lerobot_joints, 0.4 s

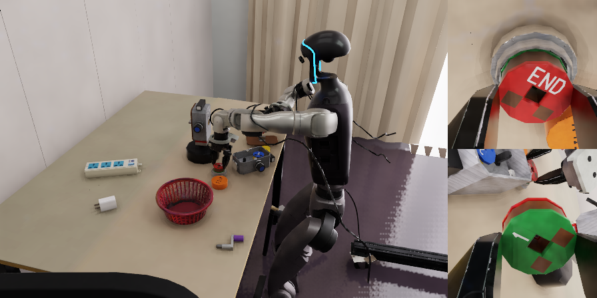R joints -35 -74 55 25 -19 -73 -10, 240 -128 95, 26 93 -27, 51 11 85, 39. L joints -95 34 -95 19 -16 39 -67, 329 106 39, 3 11 -99, -98 20 0, 39. Camera -97 1120 756, 32 -80 -51, -93 -37 0
{"right_j1.pos": -34.7, "right_j2.pos": -73.9, "right_j3.pos": 55.3, "right_j4.pos": 25.1, "right_j5.pos": -18.6, "right_j6.pos": -72.8, "right_j7.pos": -9.7, "right_grip.pos": 48, "left_j1.pos": -95.0, "left_j2.pos": 34.2, "left_j3.pos": -94.9, "left_j4.pos": 19.3, "left_j5.pos": -16.5, "left_j6.pos": 38.6, "left_j7.pos": -67.1, "left_grip.pos": 48}

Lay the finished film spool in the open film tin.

{"right_j1.pos": -34.7, "right_j2.pos": -73.9, "right_j3.pos": 55.3, "right_j4.pos": 25.1, "right_j5.pos": -18.6, "right_j6.pos": -72.8, "right_j7.pos": -9.7, "right_grip.pos": 0, "left_j1.pos": -92.2, "left_j2.pos": 36.7, "left_j3.pos": -92.1, "left_j4.pos": 21.3, "left_j5.pos": -18.5, "left_j6.pos": 31.8, "left_j7.pos": -65.9, "left_grip.pos": 0}
